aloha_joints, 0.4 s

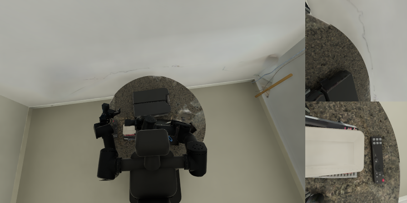R joints -33 -6 75 -110 9 83 46, 279 140 141, 0 41 -91, 100 0 0, 107. L joints 9 7 16 -115 -12 46 -41, 470 318 162, 80 -25 -55, -28 -96 2, 107. Camera 14 -14 1385, 37 0 -93, -5 -100 -2
[0.149, 0.116, 0.285, -2.008, -0.203, 0.801, -0.715, 1.00, -0.585, -0.101, 1.303, -1.919, 0.160, 1.450, 0.796, 1.00]

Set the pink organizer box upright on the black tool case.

[0.149, 0.116, 0.285, -2.008, -0.203, 0.801, -0.715, 1.00, -0.571, -0.094, 1.314, -1.875, 0.161, 1.403, 0.780, 1.00]
